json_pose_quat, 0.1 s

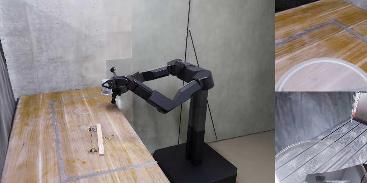R 781 -19 169, 72 64 27, -66 75 1, 99. L 800 -20 223, 73 -64 -26, -66 -75 0, 68. Base. Camera 1255 1649 790, -36 -87 -34, -92 39 0
{"right": {"position": [0.781, -0.019, 0.169], "rotation": [0.744, -0.211, 0.566, 0.286], "gripper": 0.099}, "left": {"position": [0.800, -0.020, 0.223], "rotation": [0.214, 0.741, -0.281, 0.571], "gripper": 0.068}, "base": [0.000, 0.000, 0.000]}

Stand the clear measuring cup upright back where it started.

{"right": {"position": [0.787, -0.013, 0.172], "rotation": [0.744, -0.211, 0.565, 0.288], "gripper": 0.100}, "left": {"position": [0.802, -0.016, 0.222], "rotation": [0.212, 0.742, -0.279, 0.572], "gripper": 0.028}, "base": [0.000, 0.000, -0.001]}
